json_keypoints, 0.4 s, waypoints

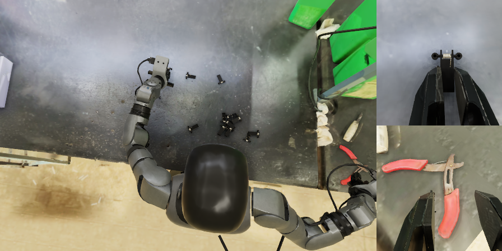R 116 -536 45, 55 -52 -65, -69 -72 -1, 39. L 443 204 21, 75 -12 -65, -16 -99 1, 12. Camera 34 57 813, 24 4 -97, 13 -99 0
{"right": {"points": [49.3, -473.5, 123.0, 136.2, -514.7, 45.5, 95.2, -557.5, 44.9]}, "left": {"points": [353.1, 218.5, 99.3, 440.6, 187.8, 21.5, 445.7, 219.7, 21.2]}}

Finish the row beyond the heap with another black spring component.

{"right": {"points": [49.3, -473.6, 123.1, 136.6, -514.5, 45.7, 95.0, -558.0, 45.1]}, "left": {"points": [356.8, 237.3, 90.1, 446.8, 226.3, 10.8, 447.0, 246.3, 10.8]}}
